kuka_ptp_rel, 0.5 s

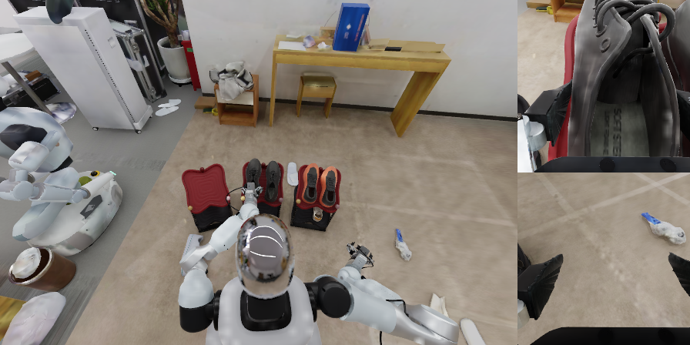R joints -119 23 37 114 77 29 53, 295 -596 329, 62 -63 -47, -71 -70 0, 93. L joints 20 -75 23 -84 -55 20 -47, 713 8 433, 92 -9 -38, -8 -100 3, 78. Camera -128 24 1557, 64 -4 -77, -7 -100 0

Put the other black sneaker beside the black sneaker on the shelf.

R: GRIP(93.6)
L: PTP_REL {A1 -1.82, A2 -0.40, A3 2.88, A4 4.96, A5 -1.01, A6 -3.85, A7 1.82}
L: GRIP(43.2)
